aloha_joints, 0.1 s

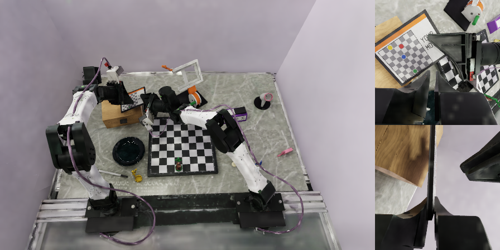R joints 43 143 108 16 -26 -106, 482 199 131, 33 90 -29, -3 32 95, 7. L joints 6 102 82 -33 38 7, 434 246 177, 54 -58 -62, -40 -82 42, 10. Camera -173 22 953, 52 -4 -86, -4 -100 2
[0.096, 1.773, 1.428, -0.570, 0.669, 0.124, 0.12, 0.746, 2.496, 1.877, 0.283, -0.449, -1.855, 0.08]

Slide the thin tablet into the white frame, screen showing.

[0.060, 1.748, 1.510, -0.699, 0.780, 0.040, 0.11, 0.714, 2.321, 1.660, 0.354, -0.475, -1.857, 0.00]
